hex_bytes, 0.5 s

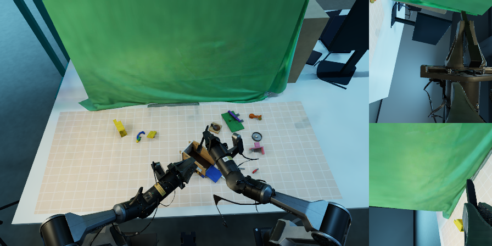R 71 736 441, -38 19 91, 26 96 -9, 7. L 12 750 331, 76 -8 64, -22 -96 14, 33. Camera 1027, -2 83 56, 100 2 0

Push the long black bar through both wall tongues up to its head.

82986F7697B783A86AFFF8017FF8068028037F2AA0
